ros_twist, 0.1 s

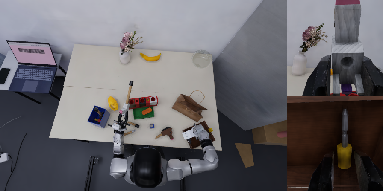R 234 -324 18, 6 -12 -99, 91 42 1, 22. L 295 151 219, 90 -15 42, -25 -95 20, 26. Camera 66 27 1124, 35 2 -93, 8 -100 1

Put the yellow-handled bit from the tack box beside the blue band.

right_twist: {linear: {x: -0.001, y: -0.005, z: 0.013}, angular: {x: 0.01, y: 0.02, z: -0.01}}
right_gripper: {position: 0.000}
left_twist: {linear: {x: 0.000, y: 0.000, z: 0.000}, angular: {x: 0.00, y: 0.00, z: 0.00}}
left_gripper: {position: 0.000}
